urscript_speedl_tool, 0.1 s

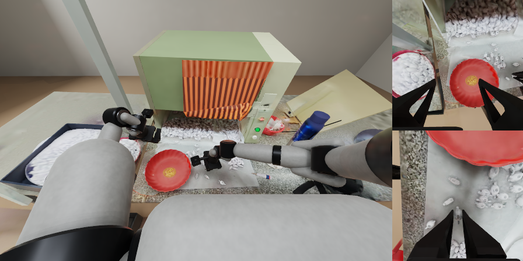R 64 649 345, -19 98 -4, -25 -1 97, 18. L -222 481 417, 7 90 42, 99 0 -17, 89. Base. Camera 698, 0 72 70, 100 0 0

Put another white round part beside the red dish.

speedl(in_tool([0.099, -0.073, 0.022, -0.03, -0.03, 0.13]), a=5) # right
rq_move(224) # right
speedl(in_tool([0.000, 0.000, 0.000, 0.00, 0.00, 0.00]), a=5) # left
rq_move(1) # left
set_base([0.000, 0.000, 0.00])
